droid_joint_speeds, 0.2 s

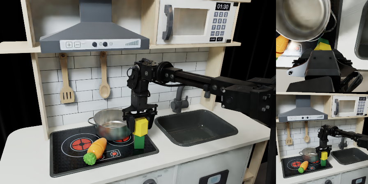R joints 12 10 -5 0 85 14, 329 69 63, 0 0 -100, -4 -100 0, 38. Camera -95 293 352, 83 -42 -37, -44 -90 3

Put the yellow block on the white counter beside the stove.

[0.02, -0.01, -0.17, -0.03, 0.20, -0.02, 1.00]
